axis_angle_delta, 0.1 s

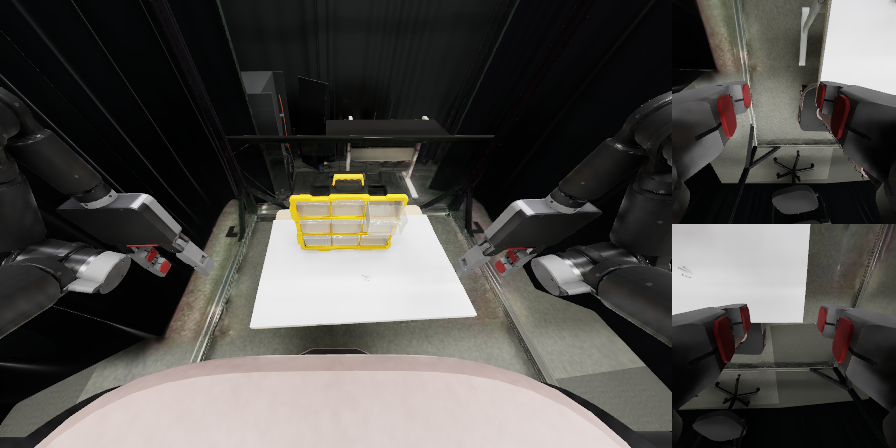R 338 -428 211, 1 -2 -100, 1 -100 2, 105. L 340 425 220, 0 1 -100, -1 -100 -1, 105. Base. Camera 78 -1 714, 66 -1 -75, -1 -100 0

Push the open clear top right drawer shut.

right position: 0.0 0.0 0.0; gripper: 10.6
left gripper: 10.6
base: 0.6 0.2 0.0
